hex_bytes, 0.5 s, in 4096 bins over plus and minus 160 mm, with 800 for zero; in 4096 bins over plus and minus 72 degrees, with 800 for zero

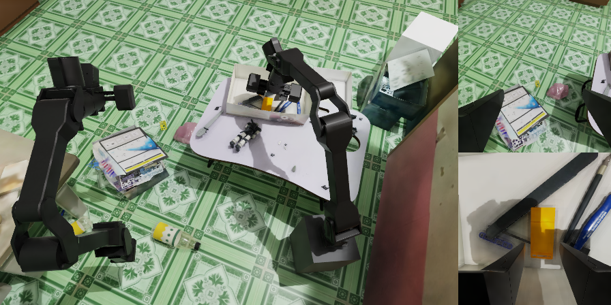R 141 802 686, -8 96 26, 97 14 -20, 36. L -336 584 512, -3 64 77, 100 -1 4, 86. Camera 873, -1 87 49, 100 1 0

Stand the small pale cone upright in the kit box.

80A7F27B98007FC800A18800800800800800800000
